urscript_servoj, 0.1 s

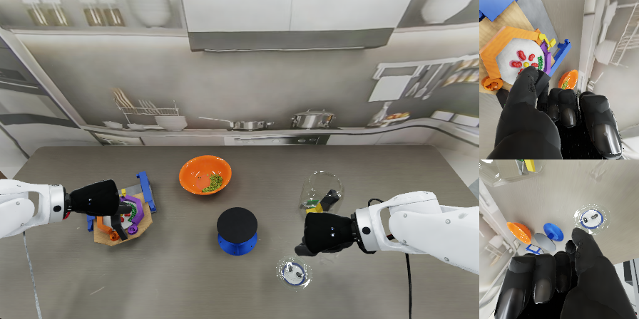R joints -3 -29 -34 -92 -74 -21 -37, 401 -187 123, 0 0 -100, -32 -95 0, 0, tips -6 -139 170, -11 -153 162, -13 -137 112, 1 -131 102, 13 -132 90. L joints 30 -26 -1 -74 94 -12 38, 514 312 117, 32 12 -94, 41 -91 2, 18, tips 4 134 181, 1 168 179, 2 139 117, 13 138 106, 27 128 86. Camera 118 -33 696, 71 2 -70, 2 -100 -1
servoj([-0.0600, -0.5033, -0.5919, -1.6061, -1.2937, -0.3581, -0.6371]) # right
rq_move(255) # right
set_thumb([-0.006, -0.139, 0.170]) # right
set_index([-0.011, -0.153, 0.162]) # right
set_middle([-0.013, -0.137, 0.112]) # right
set_ring([0.001, -0.131, 0.102]) # right
set_little([0.013, -0.132, 0.090]) # right
servoj([0.5151, -0.4516, -0.0164, -1.2914, 1.6460, -0.2059, 0.6650]) # left
rq_move(207) # left
set_thumb([0.004, 0.134, 0.181]) # left
set_index([0.001, 0.168, 0.179]) # left
set_middle([0.002, 0.139, 0.117]) # left
set_ring([0.013, 0.138, 0.106]) # left
set_little([0.027, 0.128, 0.086]) # left

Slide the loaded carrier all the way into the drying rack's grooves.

set_index([-0.011, -0.154, 0.163]) # right
servoj([0.5001, -0.5009, -0.0172, -1.1961, 1.6576, -0.2188, 0.7094]) # left
rq_move(231) # left
set_thumb([0.004, 0.134, 0.182]) # left
set_index([0.001, 0.169, 0.179]) # left
set_ring([0.013, 0.138, 0.107]) # left
